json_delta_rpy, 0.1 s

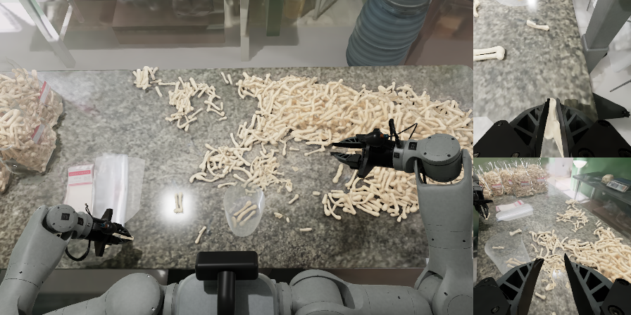R 398 -294 371, 38 75 -54, 89 -45 0, 32. L 219 345 89, -2 -56 -83, -100 5 -1, 12. Camera -23 -37 1195, 44 2 -90, 0 -100 -2

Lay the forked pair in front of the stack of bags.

{"right": {"grip": 0.40}, "left": {"position": {"x": -4.1, "y": 2.2, "z": -4.0}, "rotation": {"roll": 0.4, "pitch": 0.2, "yaw": -0.7}, "grip": 0.12}}
